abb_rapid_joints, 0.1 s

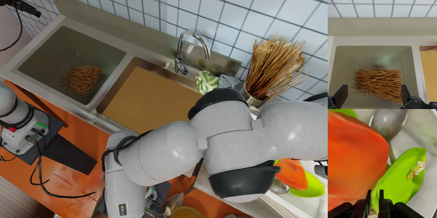R joints -54 33 -3 -83 10 82 102, 335 -733 453, -19 54 -82, -27 77 57, 16. L joints 4 -63 8 -160 3 124 8, 348 360 651, 48 -2 -88, -1 -100 2, 90. Camera -29 -447 1208, 39 21 -90, 47 -88 0
T_ROB_R: MoveAbsJ [-54.2,33.3,-2.7,-82.8,9.9,82.1,101.6], vmax, fine, tool0;
T_ROB_R: g_MoveTo 15.9;
T_ROB_L: MoveAbsJ [3.5,-63.4,8.0,-160.1,2.7,124.3,7.6], vmax, fine, tool0;
T_ROB_L: g_MoveTo 89.6;

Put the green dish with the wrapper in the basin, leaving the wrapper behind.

T_ROB_R: MoveAbsJ [-54.2,33.6,-2.6,-82.0,10.0,81.5,101.8], vmax, fine, tool0;
T_ROB_R: g_MoveTo 0.5;
